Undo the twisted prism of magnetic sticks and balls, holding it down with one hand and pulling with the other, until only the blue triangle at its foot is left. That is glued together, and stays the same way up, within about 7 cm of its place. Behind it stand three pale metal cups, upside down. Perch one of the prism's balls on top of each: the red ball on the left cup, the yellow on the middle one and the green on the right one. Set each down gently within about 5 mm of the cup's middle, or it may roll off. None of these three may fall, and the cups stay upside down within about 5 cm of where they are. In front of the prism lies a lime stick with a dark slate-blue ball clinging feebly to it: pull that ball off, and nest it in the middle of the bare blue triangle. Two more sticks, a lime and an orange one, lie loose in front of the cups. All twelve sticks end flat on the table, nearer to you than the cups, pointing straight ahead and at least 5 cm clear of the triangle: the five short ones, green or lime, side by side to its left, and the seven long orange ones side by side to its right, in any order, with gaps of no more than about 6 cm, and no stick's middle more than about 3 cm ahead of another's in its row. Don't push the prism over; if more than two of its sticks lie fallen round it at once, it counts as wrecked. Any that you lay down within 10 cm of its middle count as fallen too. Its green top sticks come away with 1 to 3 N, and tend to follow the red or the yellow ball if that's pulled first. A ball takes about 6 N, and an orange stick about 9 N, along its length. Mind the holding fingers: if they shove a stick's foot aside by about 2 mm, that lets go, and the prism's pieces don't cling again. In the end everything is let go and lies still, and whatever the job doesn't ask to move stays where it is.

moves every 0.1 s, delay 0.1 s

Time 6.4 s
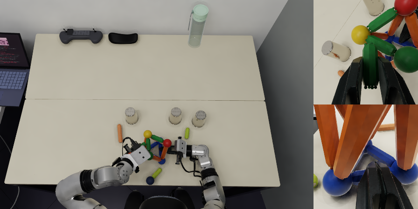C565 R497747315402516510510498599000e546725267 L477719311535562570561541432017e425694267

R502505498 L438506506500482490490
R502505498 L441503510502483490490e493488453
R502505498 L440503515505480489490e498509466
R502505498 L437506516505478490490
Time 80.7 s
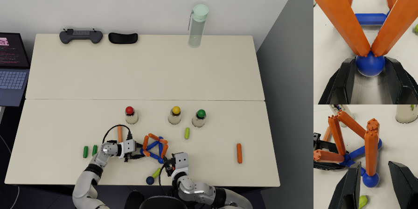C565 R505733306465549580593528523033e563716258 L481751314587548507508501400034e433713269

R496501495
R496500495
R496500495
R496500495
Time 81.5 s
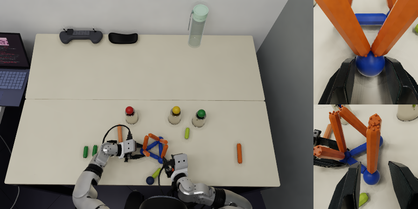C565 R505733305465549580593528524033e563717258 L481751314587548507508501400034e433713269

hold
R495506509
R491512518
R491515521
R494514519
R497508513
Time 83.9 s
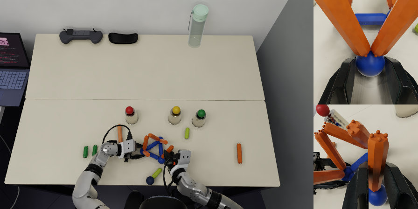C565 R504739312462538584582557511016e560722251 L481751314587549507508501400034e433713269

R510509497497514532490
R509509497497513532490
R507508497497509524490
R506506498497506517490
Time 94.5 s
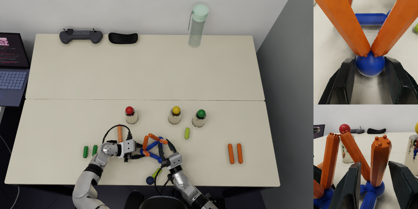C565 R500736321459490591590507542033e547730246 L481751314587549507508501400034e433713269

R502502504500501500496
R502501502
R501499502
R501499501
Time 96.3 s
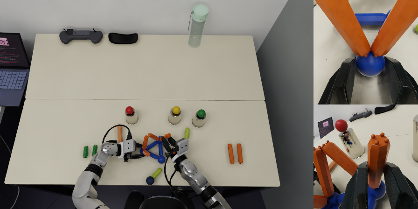C565 R502737327445511583579540547017e552727254 L481751314587549508508501400034e433713269

R504508508468486517490
R504507506476490513490
R504505504482493509490
R506501503490497505490
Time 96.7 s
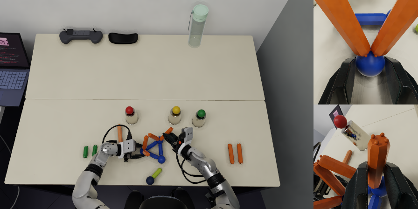C565 R502738330430524568563566541017e556722262 L481751314587549508508501400034e433713269

R508497504495499502490
R510494505
R510491507
R508492506
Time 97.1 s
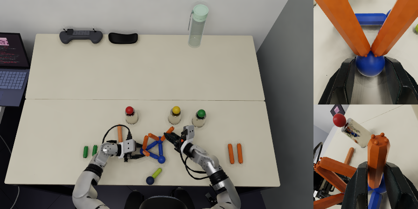C565 R504738330428526564560570539017e557720263 L481751314587549508508501400034e433713269

R506495505
R505497504
R504497504
R504496504
R504496504
R503497503
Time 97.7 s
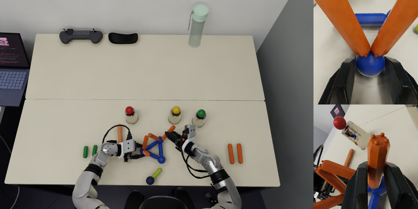C565 R504737331428526564560570538017e557720264 L481751314587549508508501400034e433713269

R502499502
R501499501
hold
hold
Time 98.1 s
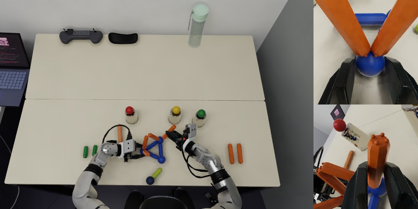C565 R505737332428526565560571538017e558719263 L481751314587549508508501400034e433713269

hold
R516501496497503493508
R532503491495505485500
R550508487492507478500
R557512486491507476500
R563513486491508476500
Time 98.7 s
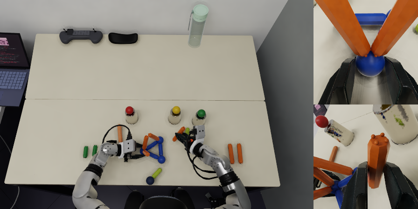C565 R518738329440543567575560529018e564714260 L481751314587549508508501400034e433713269

R564512485491508476500
R565508482491509476500
R566504479492509476500e514479480
R564500477492509475500e512480480
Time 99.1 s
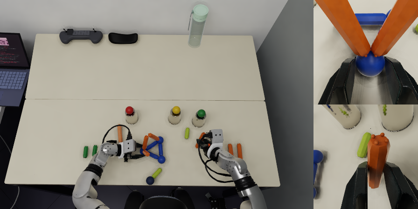C565 R538742324460563566590540517018e571706255 L481751314587549508508501400034e433713269

R563497478492509474500
R554500483493509474500
R540507486493509477500
R522514492495506486500
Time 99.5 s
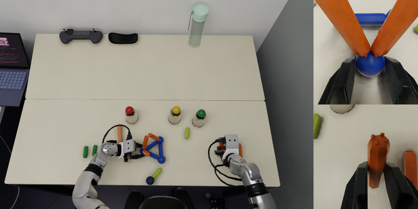C565 R560742315490579561599509503018e575698249 L481751314587549508508501400034e433713269

R513519494496503492500
R507520497498501497500
R508521499500501497500e496516498
R507521499e495516498
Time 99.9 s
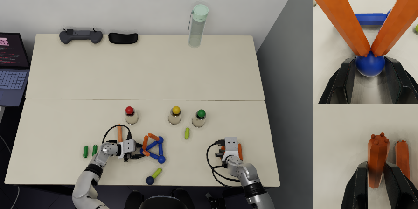C565 R563747313497582557600503501018e574699249 L481751314587549508508501400034e433713269

R507522498499502498500
R508519494497502497500
R508516493497501497500
R507509495498501497514
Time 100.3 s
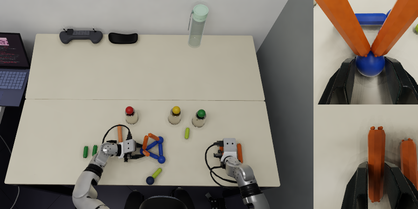C565 R563752314498581559600502500017e573704249 L481751314587549508508501400034e433713269

R507507496498501498511
R505505497499501498506
R505504497
R505503497
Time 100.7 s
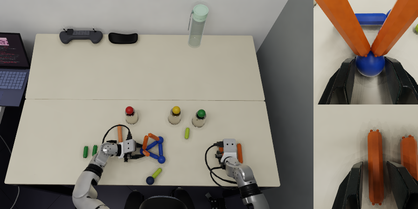C565 R563753314498581558600502500028e573705249 L481751314587549508508501400034e433713269

R505503497
R504502498
R503501499
R502501499
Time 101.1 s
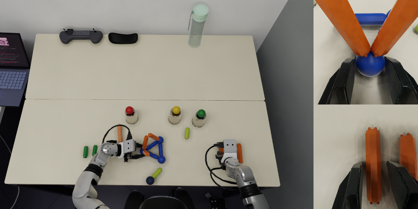C565 R564754313499582558600501500028e573705249 L481751314587549508508501400034e433713269

hold
hold
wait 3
R500493499
R500486498
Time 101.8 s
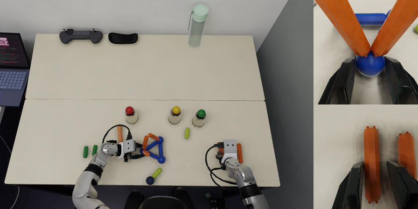C565 R565754313500582558600500500028e573704248 L481751314587549508508501400034e433713269

R498478497
R496474496
R484474497506490503500
R471475497513481505500
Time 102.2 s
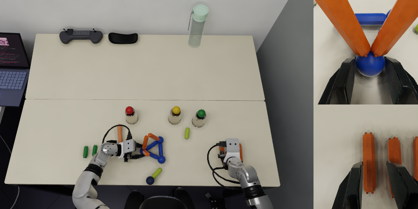C565 R565747312501581558600499500028e574701247 L481751314587549508508501400034e433713269

R454477502520474505500
R445477508524472503500
R436481509524472504500
R433487505522472504500
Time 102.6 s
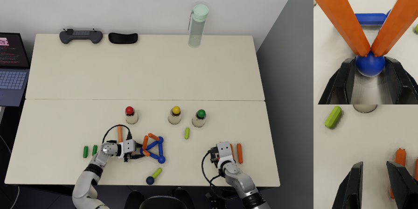C565 R551741313479567571596501527028e574701242 L481751314587549508508501400034e433713269

R430490504521472503505
R429491504521472503505
R428495503521472503500
R429498502520472503500
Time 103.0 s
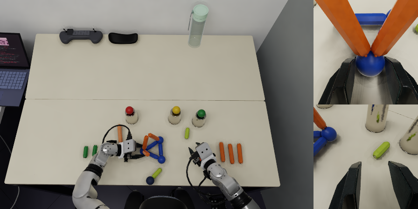C565 R527736317453545576583494555032e571709245 L481751314587549508508501400034e433713269

R433500503520472502500 L501501499
R436501503519473502500
R449504503516476501500
R460505503514479501500
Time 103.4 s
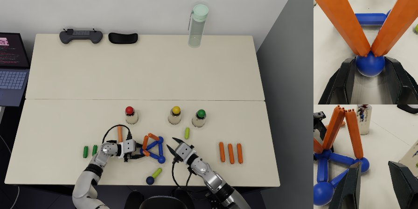C565 R505735320430525566563480575033e564718254 L481751314587549508508501400034e433713269

R478505500508487500500e486509509
R488502498504493501500e492506503
R495499497
R496498498
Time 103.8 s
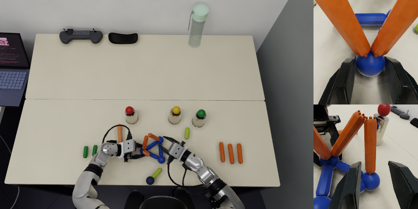C565 R498736322421520558553473580033e559721258 L481751314587549508508501400034e433713269

R496498498
R496498498
R496498498
R497499498
